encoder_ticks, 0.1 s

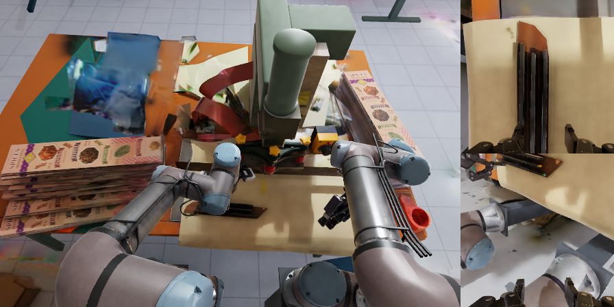R joints -103 -79 -124 -114 119 137, 172 -283 195, -53 60 -60, 8 -67 -74, 51. L joints -104 -81 -137 -52 90 82, 301 30 70, 0 0 -100, 100 -8 0, 51. Camera -124 19 1043, 54 0 -84, 2 -100 1
881,1150,639,750,3399,3607,51,870,1121,487,1462,3077,2976,51

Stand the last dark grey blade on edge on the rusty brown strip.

881,1150,639,750,3399,3607,50,872,1150,510,1412,3075,2978,50
